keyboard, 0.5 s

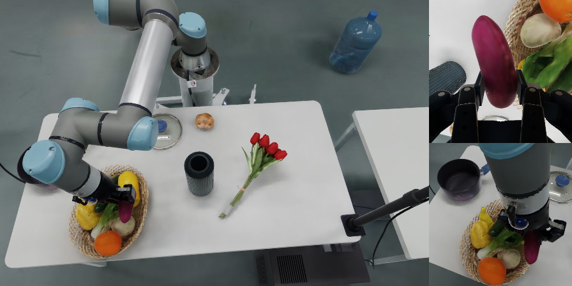R -251 768 222, 26 97 2, -97 26 -4, 40. Camera 960, 1 88 48, 100 -1 0

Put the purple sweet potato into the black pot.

> a142 f30 w47 i10 e16 j10 x40
